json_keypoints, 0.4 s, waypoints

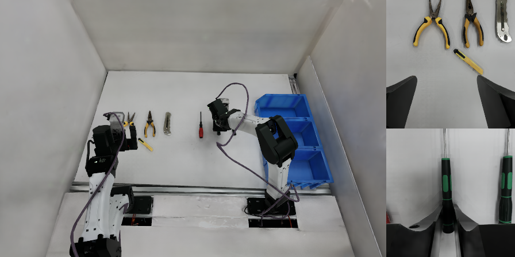R 386 -100 17, 53 -2 -85, -2 -100 1, 15. L 245 325 167, 83 1 -56, 1 -100 0, 88. Camera -165 34 972, 50 0 -87, 1 -100 1
{"right": {"points": [322.4, -96.8, 119.2, 386.3, -82.0, 17.2, 385.6, -117.4, 17.7]}, "left": {"points": [145.7, 324.2, 234.0, 245.7, 271.2, 166.7, 244.3, 379.7, 166.7]}}

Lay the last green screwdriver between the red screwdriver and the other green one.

{"right": {"points": [321.1, -95.5, 113.1, 383.3, -85.4, 10.5, 383.6, -105.4, 10.6]}, "left": {"points": [145.5, 324.7, 233.5, 245.0, 270.7, 165.8, 244.4, 379.9, 165.9]}}
